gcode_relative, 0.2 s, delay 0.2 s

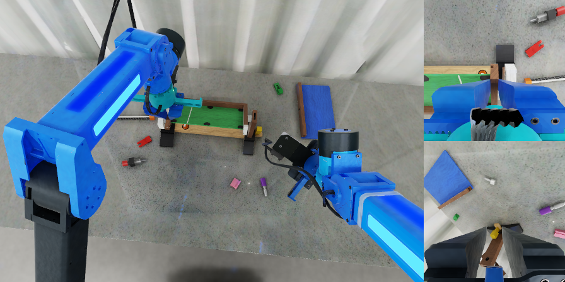R 356 -209 132, 52 6 -85, -73 55 -40, 22. L 450 119 145, 1 -1 -100, 7 100 -1, 10. Camera 138 -2 750, 38 2 -92, 4 -100 0

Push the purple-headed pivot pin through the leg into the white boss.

T1 G91 G1 X-2.3 Y7.9 Z-10.3 A-5.8 B3.7 C13.9 S21.5
T2 G91 G1 X0.0 Y0.0 Z0.0 A0.0 B0.0 C0.0 S0.0
